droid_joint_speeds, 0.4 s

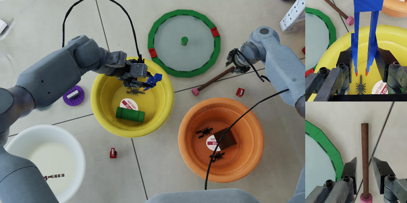R joints -14 60 -41 45 155 -17 54, 551 -263 68, 6 16 -99, -86 -49 -13, 23. L joints -8 -57 81 -65 -41 -8 46, 480 35 192, -10 -65 -75, -98 20 -4, 29. Camera 112 53 1433, 23 -1 -97, -6 -100 0

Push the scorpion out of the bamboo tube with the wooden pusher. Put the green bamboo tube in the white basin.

[0.00, 0.00, 0.00, 0.00, 0.00, 0.00, 0.00, 0.76, 0.21, -0.16, -0.12, 0.39, 0.13, -0.21, 0.11, 0.74]
